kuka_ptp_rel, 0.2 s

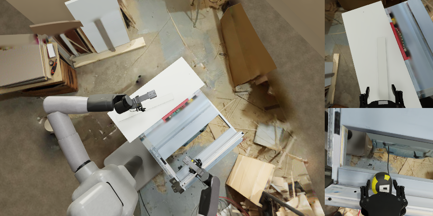R joints 97 52 -120 -87 27 16 61, 433 -240 17, -3 17 -99, 99 16 0, 70. L joints -126 71 128 -113 -138 59 44, 417 310 146, 28 -1 -96, -27 -96 -7, 70. Camera 410 89 1201, 9 10 -99, 78 -63 0

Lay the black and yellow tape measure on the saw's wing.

R: PTP_REL {A1 2.83, A2 0.96, A3 0.43, A4 -1.37, A5 0.14, A6 0.94, A7 2.68}
R: GRIP(70.4)
L: GRIP(70.4)
